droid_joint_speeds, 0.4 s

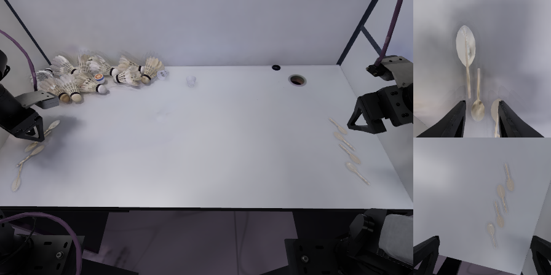R joints -24 69 54 -61 -12 -37, 232 -374 151, 32 10 -94, 26 -97 -1, 89. L joints 18 102 58 -46 0 48, 277 403 29, -1 -1 -100, -49 -87 1, 32. Camera -51 -51 495, 57 2 -82, 1 -100 -1

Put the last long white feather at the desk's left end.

[0.00, 0.00, 0.00, 0.00, 0.00, 0.00, 0.00, 0.19, -0.89, -0.22, -0.29, 0.32, -0.21, 0.00]
